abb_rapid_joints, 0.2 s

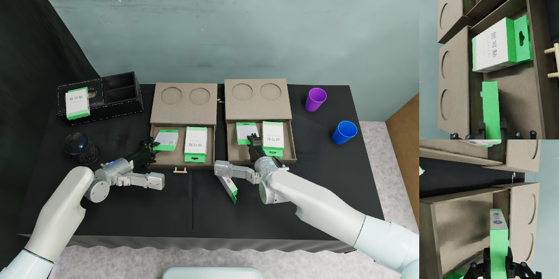R joints 56 43 -86 -99 -6 45 7, 551 -94 88, 81 20 -56, 57 2 82, 17. L joints -15 47 29 -92 26 -6 -28, 518 219 80, 69 -48 -53, -62 -1 -79, 17. Camera 150 4 916, 44 4 -90, 5 -100 -2
T_ROB_R: MoveAbsJ [56.0,42.8,-85.9,-98.6,-5.9,45.3,6.7], vmax, fine, tool0;
T_ROB_R: g_MoveTo 16.8;
T_ROB_L: MoveAbsJ [-15.3,46.6,29.0,-92.4,25.9,-5.9,-28.3], vmax, fine, tool0;
T_ROB_L: g_MoveTo 17.0;

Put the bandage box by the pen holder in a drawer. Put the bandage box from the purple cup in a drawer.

T_ROB_R: MoveAbsJ [55.9,41.5,-86.2,-96.6,-5.9,44.3,6.5], vmax, fine, tool0;
T_ROB_R: g_MoveTo 11.0;
T_ROB_L: MoveAbsJ [-16.6,45.4,29.4,-90.6,26.7,-6.8,-27.8], vmax, fine, tool0;
T_ROB_L: g_MoveTo 10.8;
